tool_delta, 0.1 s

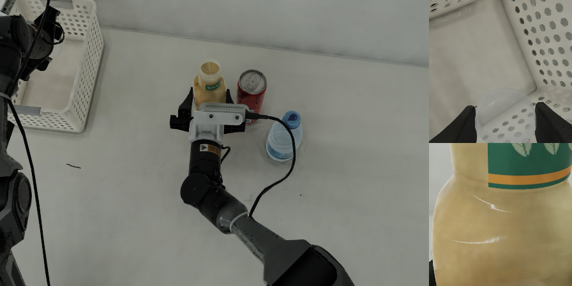R -11 839 420, 6 22 97, 100 2 -7, 65. L -329 796 509, -3 88 47, 48 -40 78, 37. Camera 931, 0 93 36, 100 0 0

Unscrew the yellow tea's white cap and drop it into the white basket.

R492492503506499495459 L508508485496503500463
